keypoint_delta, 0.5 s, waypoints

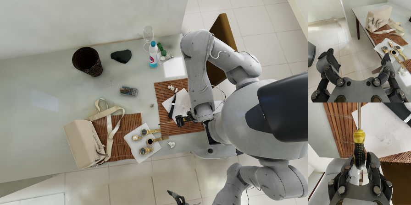R 241 938 131, 0 100 0, -24 0 97, 35. L 44 773 -322, -95 27 14, 15 1 99, 121. Camera 1021, -1 97 24, 100 1 0

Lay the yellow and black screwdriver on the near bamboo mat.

R524556467492501518508500483
